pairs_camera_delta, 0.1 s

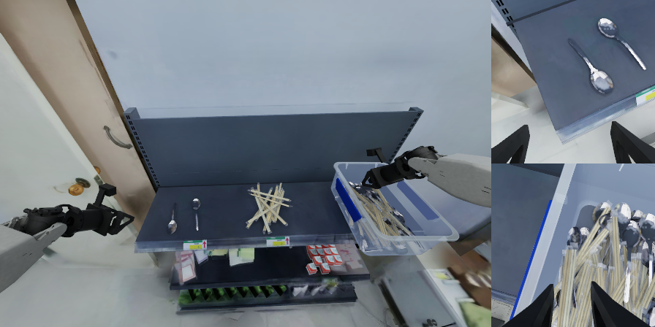R 469 72 715, -16 38 91, 95 -19 24, 32. L -415 179 631, 26 18 95, 93 24 -29, 69. Base. Camera 722, 0 -77 -64

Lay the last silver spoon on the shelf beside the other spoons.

R: position x=+49 y=+5 z=-3 rotation rx=-1.5 ry=+3.6 rz=+2.9 grip=+1 | L: position x=+0 y=+0 z=+0 grip=+1
